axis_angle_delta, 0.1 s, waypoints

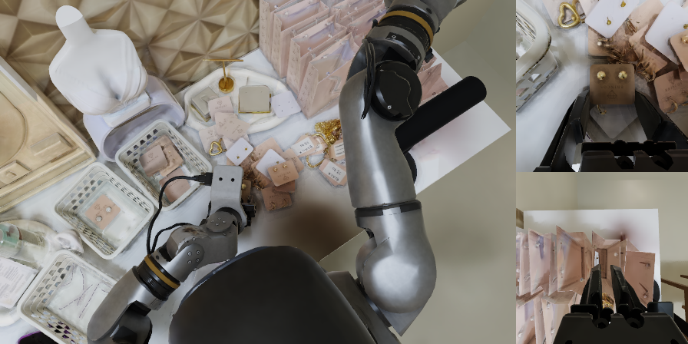R 269 -444 194, -1 -47 -88, -100 1 1, 12. L 253 -72 15, 46 -40 -79, -60 -80 6, 49. Camera 49 6 743, 29 -18 -94, -54 -84 0

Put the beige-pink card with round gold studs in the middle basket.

right position: 0.0 0.0 0.0; rotation: -0.16 0.98 0.15 0.3; gripper: 1.1
left position: -0.4 0.0 1.9; rotation: -0.72 0.68 -0.13 0.2; gripper: 4.6
